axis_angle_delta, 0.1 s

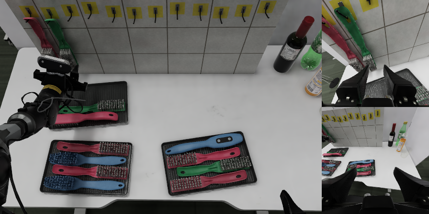R 102 -283 259, 86 16 -48, 13 -99 -10, 99. L 473 312 178, 92 -2 -40, -14 -95 -27, 38. Camera -6 -2 853, 46 4 -89, 3 -100 -3

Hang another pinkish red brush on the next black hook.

right position: 0.0 0.0 0.0
left position: -1.1 -0.9 -0.9; rotation: 0.67 0.66 -0.32 12.3; gripper: 3.8
